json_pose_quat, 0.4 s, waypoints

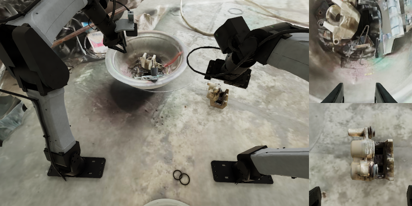R 292 -239 178, 46 -18 -87, -35 -94 1, 87. L 436 152 217, 25 -34 -91, -97 -11 -23, 32. Camera -79 1 550, 57 3 -82, 3 -100 -2
{"right": {"position": [0.292, -0.239, 0.178], "rotation": [0.050, 0.952, -0.168, 0.251], "gripper": 0.087}, "left": {"position": [0.436, 0.152, 0.217], "rotation": [0.039, 0.714, -0.667, 0.212], "gripper": 0.032}}

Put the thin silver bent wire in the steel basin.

{"right": {"position": [0.291, -0.239, 0.178], "gripper": 0.088}, "left": {"position": [0.436, 0.151, 0.220], "rotation": [0.037, 0.712, -0.666, 0.219]}}
